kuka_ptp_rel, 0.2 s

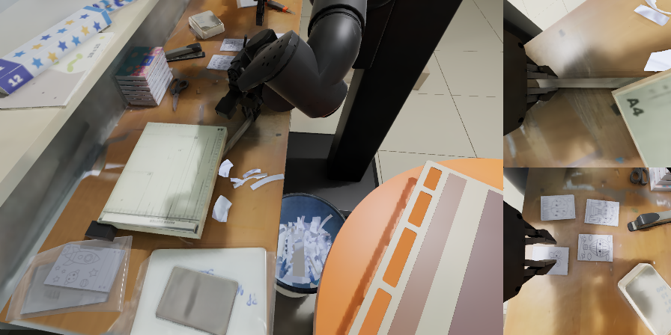R joints 69 -94 -47 -142 -143 28 -61, 243 -236 97, 10 11 -99, 1 -99 -11, 34. L joints -50 82 -93 -150 162 -45 58, 210 238 20, -3 -13 -99, 92 -39 3, 17. Camera 76 841 620, 14 -54 -83, -99 -15 -7

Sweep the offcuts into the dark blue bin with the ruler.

R: GRIP(34.4)
L: PTP_REL {A1 -1.57, A2 -0.01, A3 2.37, A4 3.69, A5 5.12, A6 0.69, A7 0.76}
L: GRIP(11.1)
